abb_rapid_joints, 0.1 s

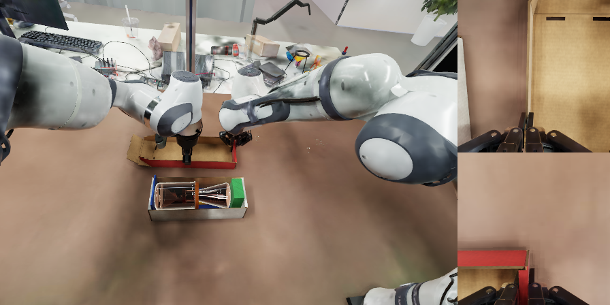R joints 42 47 -14 -90 13 136 25, 599 -165 21, 1 -1 -100, -4 -100 1, 9. L joints -51 49 8 -82 -8 130 -130, 514 19 43, -2 0 -100, 100 -1 -2, 4. Camera 3 2 717, 63 -16 -76, -9 -99 13
T_ROB_R: MoveAbsJ [42.4,47.5,-13.7,-89.5,13.4,136.1,25.1], vmax, fine, tool0;
T_ROB_R: g_MoveTo 9.3;
T_ROB_L: MoveAbsJ [-51.2,49.4,7.7,-81.5,-8.0,129.9,-129.6], vmax, fine, tool0;
T_ROB_L: g_MoveTo 3.6;

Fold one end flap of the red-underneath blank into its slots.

T_ROB_R: MoveAbsJ [42.2,47.0,-13.4,-90.0,13.5,135.6,24.4], vmax, fine, tool0;
T_ROB_R: g_MoveTo 0.0;
T_ROB_L: MoveAbsJ [-52.1,48.9,8.4,-85.2,-7.9,133.8,-131.2], vmax, fine, tool0;
T_ROB_L: g_MoveTo 0.0;
